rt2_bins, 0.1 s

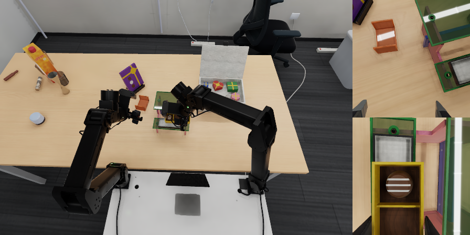R 278 55 127, 18 35 -92, 98 -4 18, 44. L 263 260 190, 62 -22 -76, -33 -94 0, 60. Camera -189 31 905, 51 3 -86, 4 -100 -2

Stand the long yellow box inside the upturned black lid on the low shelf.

0 128 131 127 128 128 128 158 128 128 128 128 128 128 79
